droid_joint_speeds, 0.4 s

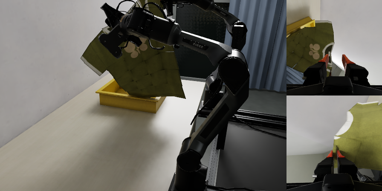R joints 8 71 -91 59 46 64, 257 -75 559, 56 83 -3, -32 18 -93, 12. L joints 2 67 -77 -66 54 -68, 308 148 469, 68 -71 -18, 56 35 75, 43. Camera -83 925 596, 32 -86 -40, -94 -35 1

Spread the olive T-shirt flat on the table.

[0.18, 0.02, -0.16, -0.30, -0.06, -0.03, 1.00, 0.00, 0.02, 0.00, -0.02, 0.01, 0.01, 0.58]
